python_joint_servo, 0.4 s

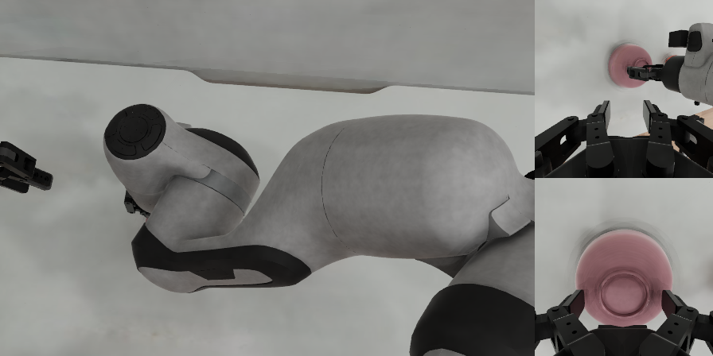R joints 1 30 45 -124 -33 141 24, 381 158 82, -1 0 -100, -1 -100 0, 85. L joints 29 -20 -1 -144 -28 107 -4, 362 327 275, 0 -50 -87, -1 -87 50, 38. Camera 146 -3 951, 34 3 -94, 8 -100 0
right.servo_j([0.026, 0.517, 0.788, -2.162, -0.571, 2.454, 0.425])
right.gripper.move(0.085)
left.servo_j([0.504, -0.349, -0.014, -2.516, -0.483, 1.867, -0.077])
left.gripper.move(0.038)

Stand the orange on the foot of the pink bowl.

right.servo_j([-0.077, 0.426, 0.861, -2.230, -0.510, 2.449, 0.361])
left.gripper.move(0.039)
